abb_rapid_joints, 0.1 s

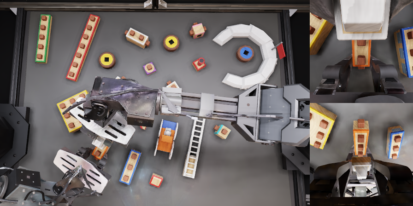R joints -8 50 -51 19 85 114, -3 135 116, -33 16 -93, -50 -87 2, 30. L joints -24 8 43 28 42 75, -49 163 19, 27 -16 -95, -51 -86 0, 31. Camera 3 0 712, 14 0 -99, 0 -100 0
T_ROB_R: MoveAbsJ [-7.5,50.2,-51.2,18.8,85.3,113.8], vmax, fine, tool0;
T_ROB_R: g_MoveTo 30.2;
T_ROB_L: MoveAbsJ [-24.2,7.7,42.6,28.4,42.0,74.5], vmax, fine, tool0;
T_ROB_L: g_MoveTo 31.2;

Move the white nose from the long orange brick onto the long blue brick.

T_ROB_R: MoveAbsJ [-7.6,48.9,-50.8,19.0,84.8,113.9], vmax, fine, tool0;
T_ROB_R: g_MoveTo 0.0;
T_ROB_L: MoveAbsJ [-25.1,7.7,43.5,28.8,41.9,73.4], vmax, fine, tool0;
T_ROB_L: g_MoveTo 0.0;
